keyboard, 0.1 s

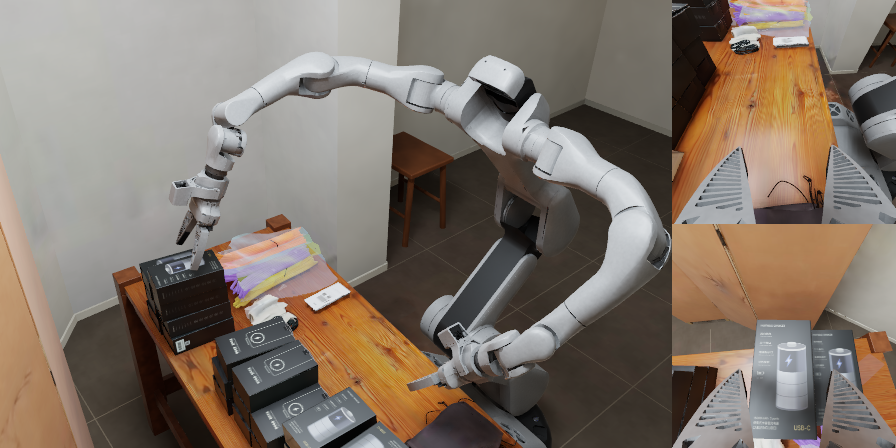R -397 1070 1424, -37 91 -18, -46 -1 89, 113. L 231 1237 1143, -37 77 52, 82 0 57, 110. Base. Head 0 49. Camera 1353, 0 56 83, 100 0 0

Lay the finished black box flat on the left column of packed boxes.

R> d2 r5 w1
